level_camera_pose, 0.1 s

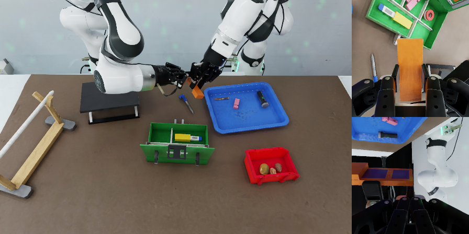R 57 612 660, 83 33 44, -46 -2 89, 0. L 81 632 618, -45 87 -22, -78 -50 -37, 34. Camera 847, 1 80 60, 100 -1 0
R514653415583533544454498589000 L520658404455587478422450463034

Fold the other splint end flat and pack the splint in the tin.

R514653415584533544454498589000 L520658404455587478422450463000
